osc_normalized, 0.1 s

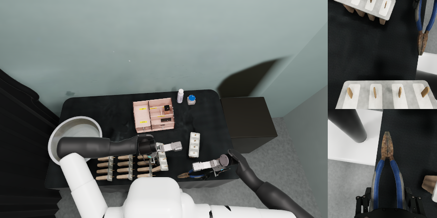R 220 -243 102, -7 42 -91, 99 16 -1, 65. L 293 18 171, 3 -14 -99, -98 -18 0, 62. Camera 54 -21 1227, 47 -1 -88, -2 -100 0

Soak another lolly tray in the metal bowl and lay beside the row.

[0.000, 0.000, 0.000, 0.000, 0.000, 0.000, -0.50, -0.032, -0.060, -0.065, 0.014, 0.023, -0.044, 0.42]
